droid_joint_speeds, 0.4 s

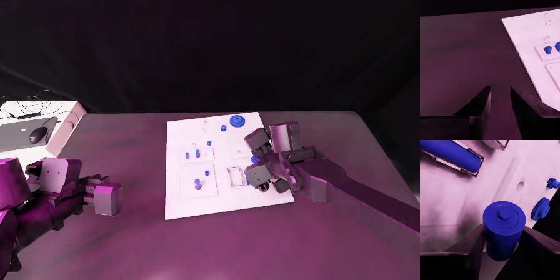R joints 13 109 70 -10 2 -111, 482 -145 60, 64 12 -76, 61 51 60, 28. L joints 10 73 51 -19 14 12, 369 273 161, 76 -11 -64, -15 -99 0, 20. Camera 185 7 548, 60 1 -80, -1 -100 -3

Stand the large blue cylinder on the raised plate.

[-0.03, 0.11, -0.03, 0.46, -0.03, 1.76, 0.75, 0.00, 0.00, 0.00, 0.00, 0.00, 0.00, 0.75]
